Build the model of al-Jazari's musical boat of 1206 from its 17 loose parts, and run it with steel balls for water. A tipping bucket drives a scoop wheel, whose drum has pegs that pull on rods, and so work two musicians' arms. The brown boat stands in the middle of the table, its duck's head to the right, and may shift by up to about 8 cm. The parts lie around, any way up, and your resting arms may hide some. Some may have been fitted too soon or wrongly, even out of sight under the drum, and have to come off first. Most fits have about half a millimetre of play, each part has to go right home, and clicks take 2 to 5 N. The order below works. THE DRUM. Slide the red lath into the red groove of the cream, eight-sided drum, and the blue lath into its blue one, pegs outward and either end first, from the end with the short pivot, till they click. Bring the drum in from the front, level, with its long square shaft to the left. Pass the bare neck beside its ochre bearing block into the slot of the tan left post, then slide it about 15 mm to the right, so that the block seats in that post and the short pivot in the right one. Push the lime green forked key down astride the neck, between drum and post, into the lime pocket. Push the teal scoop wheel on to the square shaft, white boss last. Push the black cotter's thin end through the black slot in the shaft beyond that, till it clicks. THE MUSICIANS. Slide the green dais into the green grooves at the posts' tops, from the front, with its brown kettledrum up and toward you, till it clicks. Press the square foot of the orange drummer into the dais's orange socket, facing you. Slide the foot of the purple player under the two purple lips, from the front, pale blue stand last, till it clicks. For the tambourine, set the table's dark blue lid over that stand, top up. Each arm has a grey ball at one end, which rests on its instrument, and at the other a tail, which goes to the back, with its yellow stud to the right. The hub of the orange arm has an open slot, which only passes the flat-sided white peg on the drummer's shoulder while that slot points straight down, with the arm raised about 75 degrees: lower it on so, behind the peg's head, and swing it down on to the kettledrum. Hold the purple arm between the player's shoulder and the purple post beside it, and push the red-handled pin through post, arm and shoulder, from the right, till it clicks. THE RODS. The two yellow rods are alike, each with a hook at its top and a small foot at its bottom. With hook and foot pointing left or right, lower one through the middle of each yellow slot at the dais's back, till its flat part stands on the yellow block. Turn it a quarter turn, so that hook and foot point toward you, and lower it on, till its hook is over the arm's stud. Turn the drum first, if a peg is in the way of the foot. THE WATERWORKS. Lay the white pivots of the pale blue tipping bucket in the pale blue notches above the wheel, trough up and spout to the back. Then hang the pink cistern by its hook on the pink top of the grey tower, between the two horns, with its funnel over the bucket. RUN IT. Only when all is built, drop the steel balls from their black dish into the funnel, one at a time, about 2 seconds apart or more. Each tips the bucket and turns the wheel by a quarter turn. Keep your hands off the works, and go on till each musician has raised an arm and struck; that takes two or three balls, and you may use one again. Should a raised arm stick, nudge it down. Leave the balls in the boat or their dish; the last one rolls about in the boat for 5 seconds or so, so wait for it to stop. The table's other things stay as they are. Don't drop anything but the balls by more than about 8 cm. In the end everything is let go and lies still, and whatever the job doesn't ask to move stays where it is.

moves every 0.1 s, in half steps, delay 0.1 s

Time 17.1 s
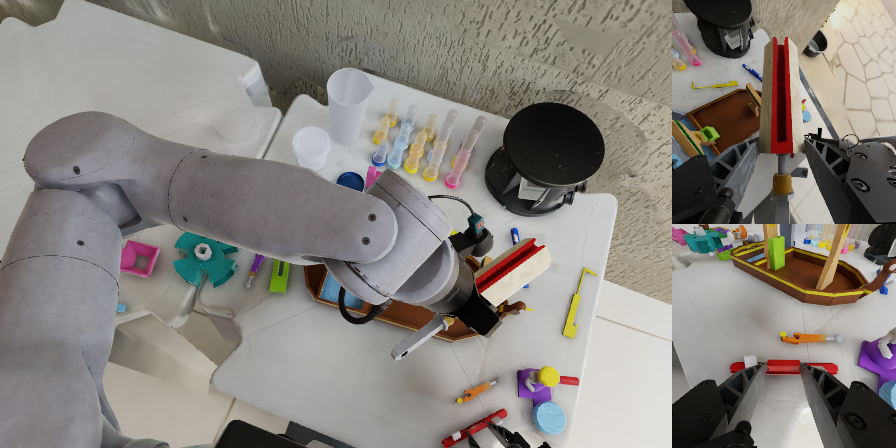C567 R556713246470570565591501540033e602597186 L539646283549587498555467423046e434604309

R493420487498480509490
R484404477497474511490
R498396494493474506490
R518394514490476501490
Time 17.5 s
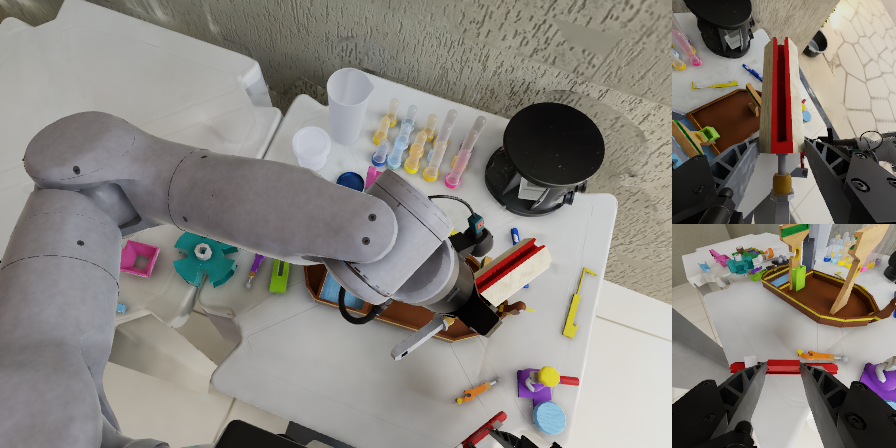C567 R552697242455568557583510554033e602582182 L539646283549587498555467423046e434604309

R541404547493482496490
R558420565494486491490
R557440568496490491490
R550454564498494492490
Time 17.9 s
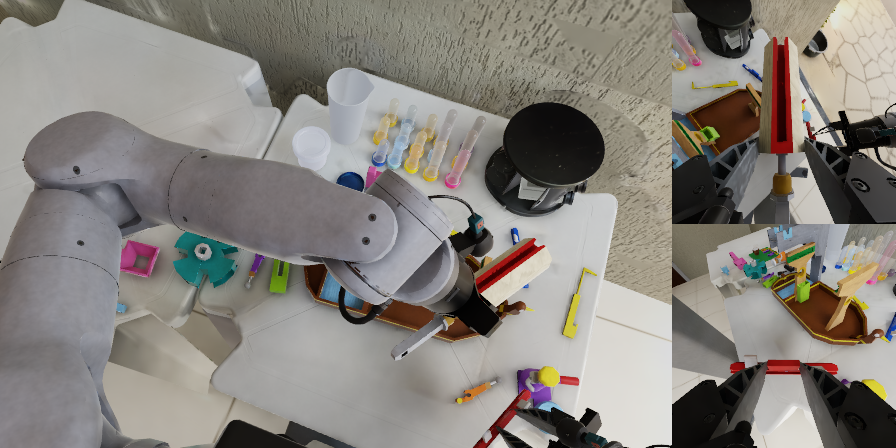C567 R559680250449573545576513564033e600569178 L539646283549587498555467423046e434604309

R544464557496496493490
R528478538
R525478541499498498490
R533476547495498497490
